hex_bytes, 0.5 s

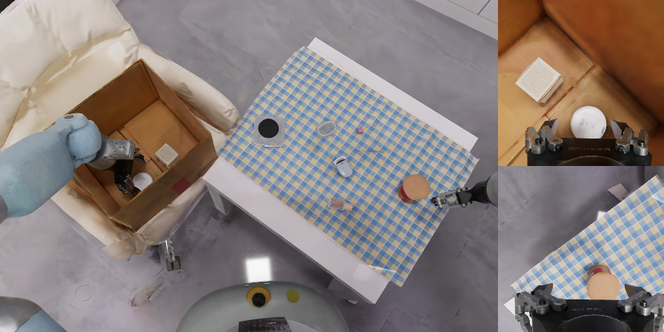R 474 925 202, -4 99 16, -96 1 -27, 103. L -293 1071 285, 21 98 -2, -8 0 -100, 78. Camera 1075, 0 96 28, 100 0 0

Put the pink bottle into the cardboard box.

8008008008008008000079FA81328378C87582673D
